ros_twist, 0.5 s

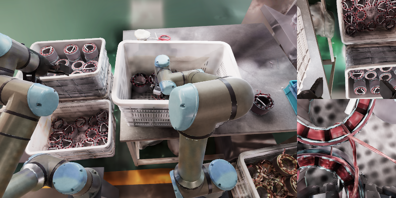R 501 -92 46, 0 0 -100, 34 94 0, 34. L 374 362 430, 47 -1 -88, 3 100 0, 88. Camera -124 -23 982, 54 1 -84, -2 -100 -2

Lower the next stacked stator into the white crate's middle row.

right_twist: {linear: {x: 0.002, y: 0.005, z: 0.003}, angular: {x: 0.00, y: 0.00, z: 0.00}}
right_gripper: {position: 0.034}
left_twist: {linear: {x: 0.000, y: 0.000, z: 0.000}, angular: {x: 0.00, y: 0.00, z: 0.00}}
left_gripper: {position: 0.088}
